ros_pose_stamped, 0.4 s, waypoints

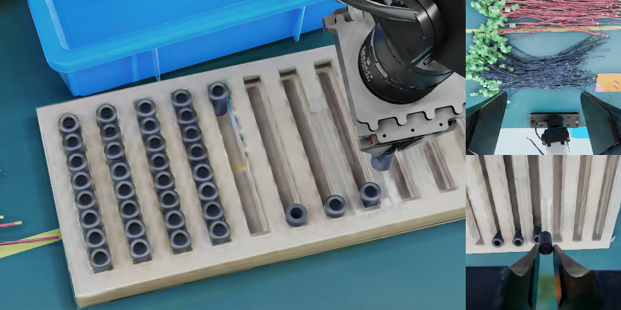R 311 -232 87, 35 -6 -93, -11 -99 3, 16. L 276 344 317, 50 -1 -87, -1 -100 0, 87. Camera -57 18 821, 46 -16 -87, -32 -95 1
right_pose: {position: {x: 0.3112, y: -0.2324, z: 0.0871}, orientation: {x: 0.982, y: -0.050, z: 0.181, w: 0.023}}
right_gripper: {position: 0.0158}
left_pose: {position: {x: 0.2757, y: 0.3438, z: 0.3168}, orientation: {x: 0.966, y: -0.004, z: 0.258, w: 0.003}}
left_gripper: {position: 0.0870}

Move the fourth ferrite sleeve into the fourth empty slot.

right_pose: {position: {x: 0.2990, y: -0.2475, z: 0.0816}, orientation: {x: 0.978, y: -0.036, z: 0.203, w: 0.002}}
right_gripper: {position: 0.0005}
left_pose: {position: {x: 0.2756, y: 0.3437, z: 0.3168}, orientation: {x: 0.966, y: -0.004, z: 0.258, w: 0.003}}
